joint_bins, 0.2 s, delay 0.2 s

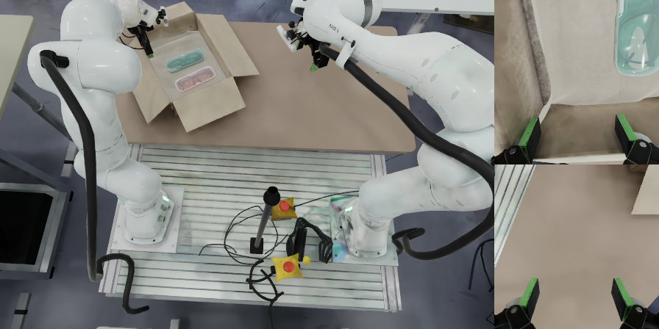R joints 19 -15 13 -118 9 104 -88, 396 -125 270, -5 9 -99, 87 49 0, 87. L joints -22 11 29 -119 -8 129 74, 572 466 70, 0 0 -100, -88 -48 0, 87. Camera -277 25 1095, 35 2 -94, 6 -100 0

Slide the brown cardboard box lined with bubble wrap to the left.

128 128 128 128 128 128 128 255 130 128 129 129 128 128 131 255
